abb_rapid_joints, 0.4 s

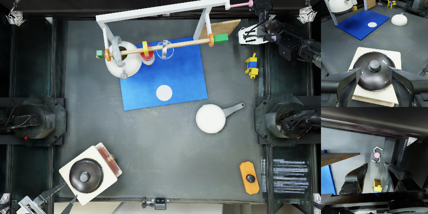R joints -67 -1 42 -9 28 22, 322 -344 49, 34 6 -94, 16 -99 0, 50. L joints -81 7 20 45 103 -134, -221 285 185, 61 -60 -52, -70 -71 -1, 46. Camera 3 -10 870, 6 1 -100, 0 -100 -1
T_ROB_R: MoveAbsJ [-67.1,-0.6,42.4,-9.1,28.3,22.3], vmax, fine, tool0;
T_ROB_R: g_MoveTo 50.4;
T_ROB_L: MoveAbsJ [-80.9,6.5,20.0,44.6,103.0,-133.8], vmax, fine, tool0;
T_ROB_L: g_MoveTo 46.0;

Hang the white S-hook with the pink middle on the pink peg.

T_ROB_R: MoveAbsJ [-67.7,2.4,43.9,-9.0,25.2,22.8], vmax, fine, tool0;
T_ROB_R: g_MoveTo 50.7;
T_ROB_L: g_MoveTo 46.9;
